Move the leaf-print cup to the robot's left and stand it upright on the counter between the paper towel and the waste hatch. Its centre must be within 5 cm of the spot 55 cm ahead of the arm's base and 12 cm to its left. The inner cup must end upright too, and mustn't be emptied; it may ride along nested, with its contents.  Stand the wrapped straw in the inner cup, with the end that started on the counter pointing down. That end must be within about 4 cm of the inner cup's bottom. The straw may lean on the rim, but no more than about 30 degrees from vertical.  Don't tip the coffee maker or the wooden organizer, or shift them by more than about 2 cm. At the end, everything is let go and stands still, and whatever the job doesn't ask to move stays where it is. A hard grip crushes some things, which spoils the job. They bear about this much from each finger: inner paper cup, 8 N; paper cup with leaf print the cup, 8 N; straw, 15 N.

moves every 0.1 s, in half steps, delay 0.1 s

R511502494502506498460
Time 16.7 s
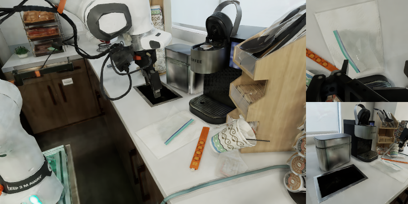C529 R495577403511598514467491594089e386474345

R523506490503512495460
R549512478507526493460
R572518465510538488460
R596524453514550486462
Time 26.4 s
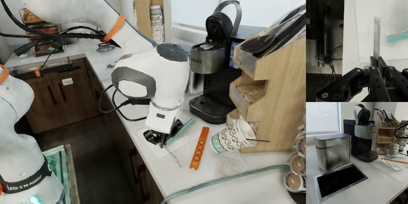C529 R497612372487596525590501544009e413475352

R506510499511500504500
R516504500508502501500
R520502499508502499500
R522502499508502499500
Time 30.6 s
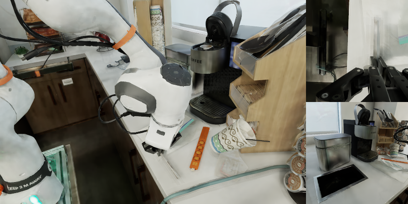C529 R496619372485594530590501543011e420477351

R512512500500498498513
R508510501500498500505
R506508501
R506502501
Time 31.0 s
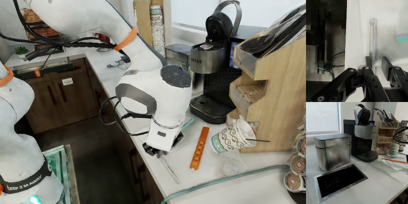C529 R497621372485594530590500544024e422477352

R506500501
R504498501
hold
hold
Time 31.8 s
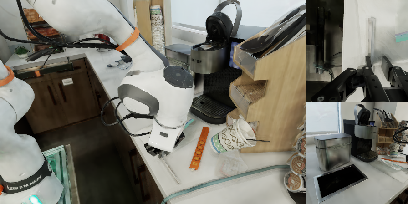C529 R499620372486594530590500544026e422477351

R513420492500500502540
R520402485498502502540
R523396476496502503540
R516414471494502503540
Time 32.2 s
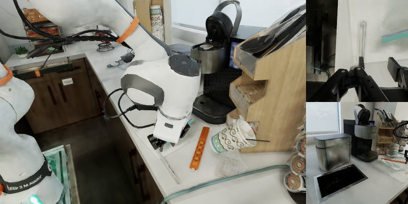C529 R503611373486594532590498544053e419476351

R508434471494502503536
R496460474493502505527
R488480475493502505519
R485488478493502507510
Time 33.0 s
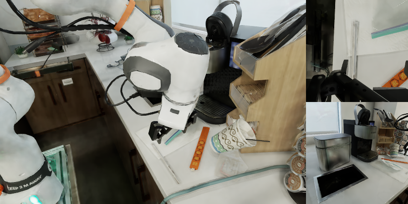C529 R505603371486594531590499544089e415475351

R492490489
R495492495
hold
hold
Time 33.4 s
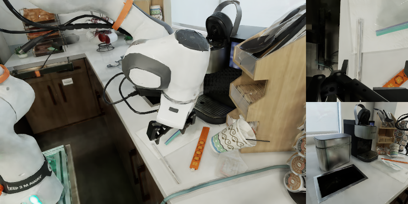C529 R504602369485594530590501544089e414475350

hold
R500504502
R500504502
R500504502
R500504502
R500504502
R500504502
R500504502
R500504502
R500504502
R500504502
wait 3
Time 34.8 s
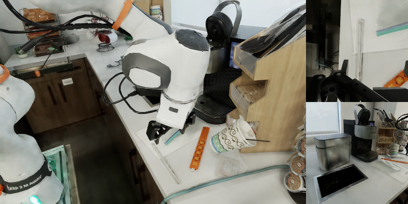C529 R504602369484594530590501544089e414475350

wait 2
R514502496497496494500e502500500
R542506485491486481500e510502502
R585510473482468464500e523506505
R629510468474448447500e537510506
R662502473468432436500e552514508
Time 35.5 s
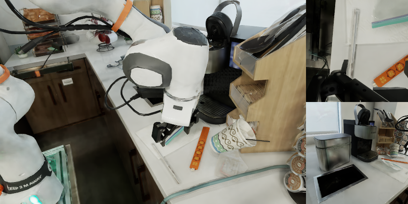C529 R513603366496598521583492555089e416475351

R682490489465422430500e562518511
R683478509463416431500e565522512
R670468527464420435500e563522515
R641466533470430446500e553520514
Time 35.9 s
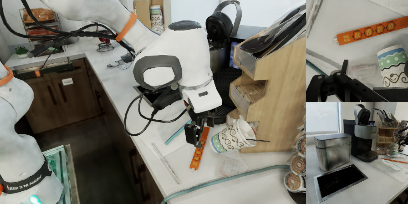C529 R539600367527596507548480585089e422477352

R601472525478450461500e540516510
R562482509487470478500e525510504
R536490495492484487500
R521492491495492493500
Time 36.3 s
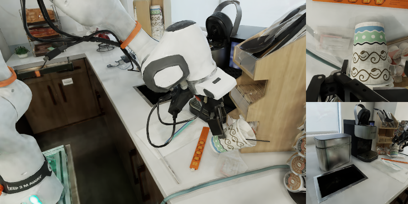C529 R550597371540591506527481594089e427479354

R515494490495496495500
R512494488
R512496488
R511496492
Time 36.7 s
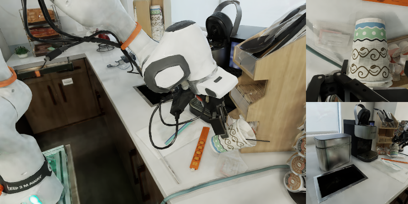C529 R551597370541591505525483595089e427479354

R508498497
R504500499
hold
hold
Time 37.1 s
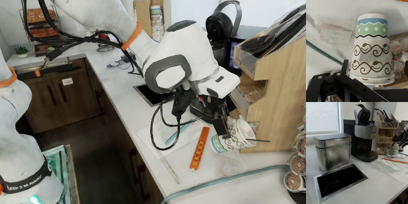C529 R552596370542591505525483595089e428480354

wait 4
R506512501
R510524502
R519538503
R523548503
R529554502
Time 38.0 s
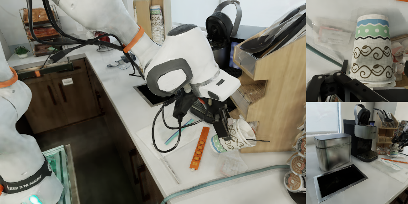C529 R553600370542591505525483595089e431481354

R531554501502500498500
R529550502
R527544502
R518528501
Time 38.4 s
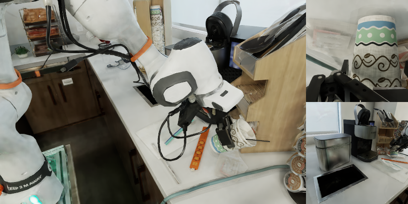C529 R556608370543590505525483595089e438484355

R512514500
R508504499
R504498499
R502496498
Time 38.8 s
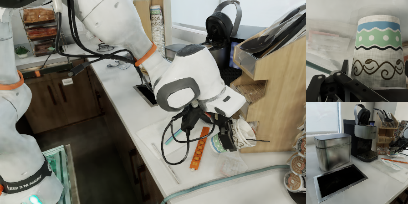C529 R558610371543590505525483595089e440486355

hold
hold
hold
hold
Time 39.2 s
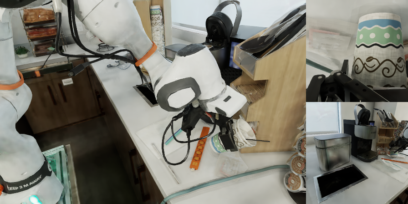C529 R558610370543590505525483595089e441486355

R499500504
R499500504
hold
hold
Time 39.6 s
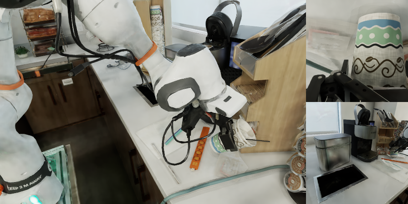C529 R558610370543590506525482595089e441486355

hold
hold
R498500498500502500489
R498500498500502500489
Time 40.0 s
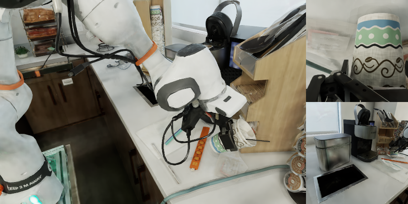C529 R558610371543590506525482595086e441486355

R498500498500502500491
R498500498
R498500498
hold
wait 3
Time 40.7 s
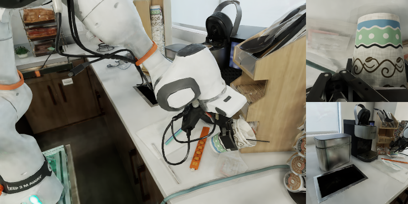C529 R558610370543590506525482595078e441486355

hold
hold
hold
hold
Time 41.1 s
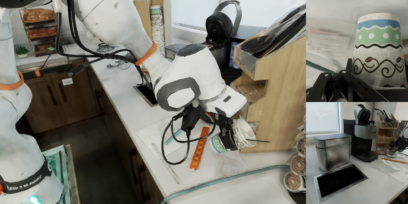C529 R558610370543590505526482595078e440486355

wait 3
R500496500
R502492500
R502488500
R500484500
R496480501
R492476501
R478472501
R464470499
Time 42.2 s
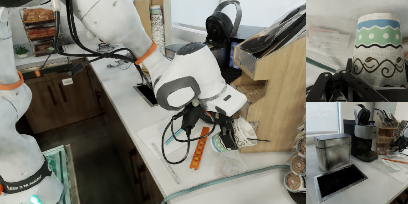C529 R558608370544590505526482595078e439485355

R447462498
R435456498
R428450507497498496500
R425448515495498493500
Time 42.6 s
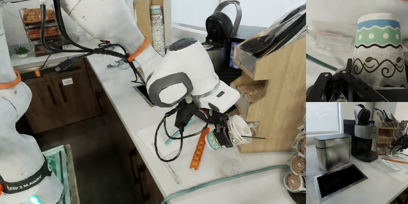C529 R552604369544590505526481595078e433482354

R433448528492498487500
R437456540491498483500
R448460546493498481500
R454466543493498481500
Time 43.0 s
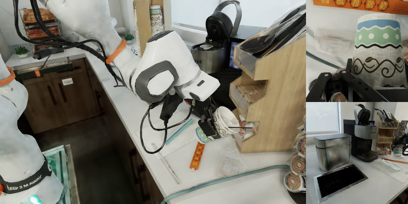C529 R543598375550586502524484596078e424478354

R464472532496500484500
R467468535493500483500
R471464535493500481500
R461454550488500474500
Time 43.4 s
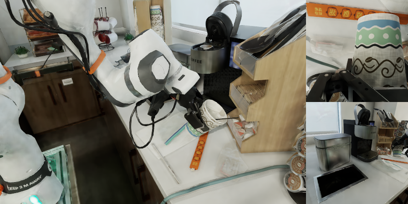C529 R536596381557582501521484596078e419476352

R473456538488502475500
R466444556485502468500
R456438569482502460500
R444442587481500456500
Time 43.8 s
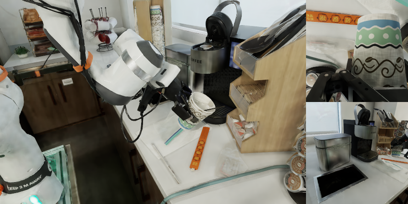C529 R530592390566575496520487597078e412475352

R438444600481500454500
R441456606481500456500
R448468609482500458500
R454480612484498460500
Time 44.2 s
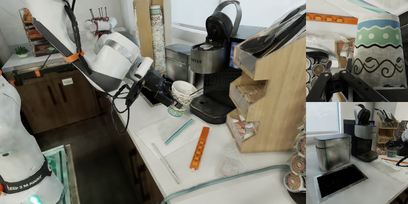C529 R518587409581558490518493598078e405474355

R459492617484498462500
R462508625484498464500
R466522635485500466500
R476538625488500474500
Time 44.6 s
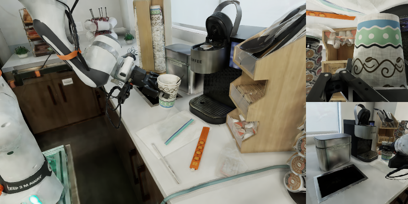C529 R510587423590543488515497599078e407475362

R486550609491502481500
R498558583494504489500
R507560562497506492500
R511554545499506496500
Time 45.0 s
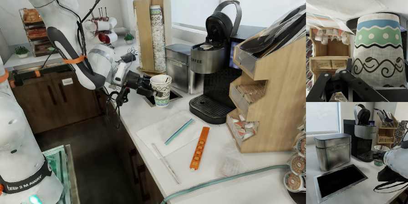C529 R505594436593535487514499599078e414479373

R512546537
R511528531
R510512527
R510500523
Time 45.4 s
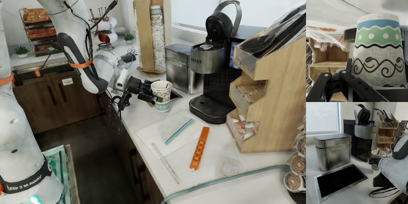C529 R506600438592536485516499599078e419482379

R509494521
R509492519
R507496517
R506500511
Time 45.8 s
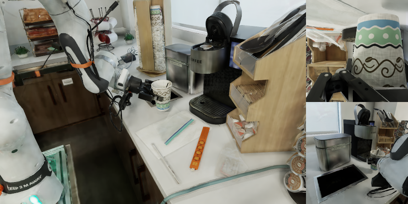C529 R506599440593534485516498599078e420483380

R505504503
R504504499
hold
hold
